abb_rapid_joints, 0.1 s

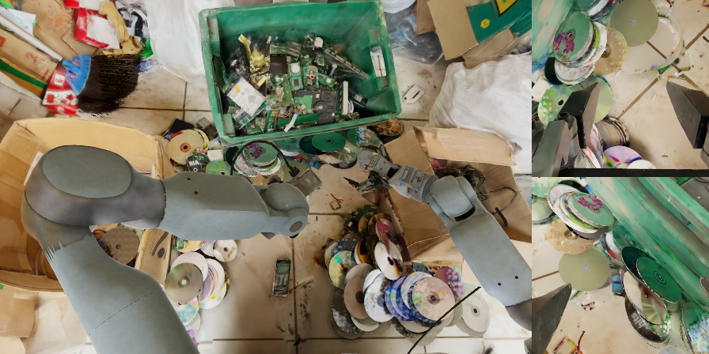R joints -49 51 3 89 0 -15 -36, 564 -153 240, 58 53 -62, 81 -48 35, 101. L joints -29 -56 96 -111 -105 28 -42, 468 58 267, 44 -14 -88, -71 -65 -25, 55. Camera 148 196 1158, 37 -9 -92, -4 -100 9
T_ROB_R: MoveAbsJ [-49.0,50.7,3.5,89.3,-0.1,-15.2,-36.4], vmax, fine, tool0;
T_ROB_R: g_MoveTo 101.4;
T_ROB_L: MoveAbsJ [-28.9,-56.3,96.2,-110.7,-105.0,28.1,-41.6], vmax, fine, tool0;
T_ROB_L: g_MoveTo 55.1;

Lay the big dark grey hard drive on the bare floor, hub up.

T_ROB_R: MoveAbsJ [-44.5,50.9,1.9,85.4,-1.6,-12.3,-39.0], vmax, fine, tool0;
T_ROB_L: MoveAbsJ [-31.8,-56.5,97.3,-109.0,-99.0,30.0,-37.0], vmax, fine, tool0;
T_ROB_L: g_MoveTo 55.6;
